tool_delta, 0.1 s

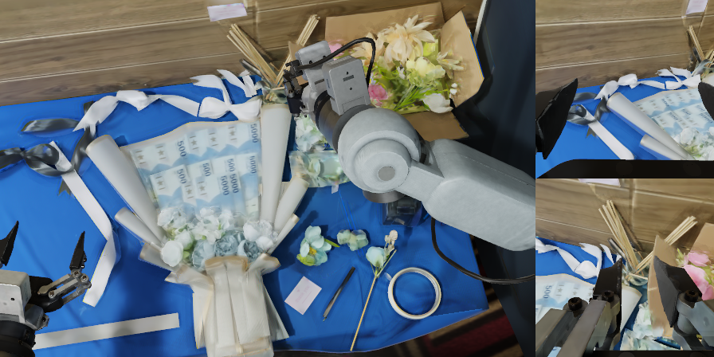R 40 907 502, -30 64 71, 92 0 39, 25. L -305 903 249, 12 26 96, 99 0 -12, 92. Camera 1182, 0 94 34, 100 0 0

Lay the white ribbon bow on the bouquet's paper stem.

R517475522500495501499
